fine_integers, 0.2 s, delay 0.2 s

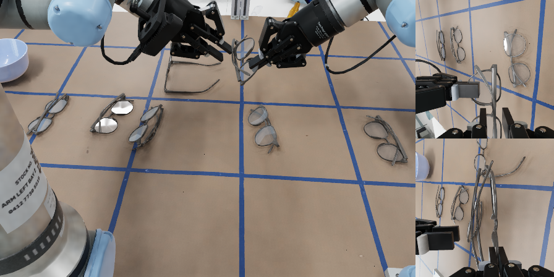R 464 -15 178, 1 73 -68, 11 -68 -73, 4. L 471 54 199, 16 -74 -65, 3 66 -75, 20. Camera -134 47 572, 69 4 -72, 6 -100 1
46398,-1493,17765,-23158,-1264,-652,392,47140,5374,19887,-618,27222,-12316,1966

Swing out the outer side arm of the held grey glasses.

46408,-1488,17777,-23156,-1268,-655,30,47796,3589,18063,-152,27282,-12639,0
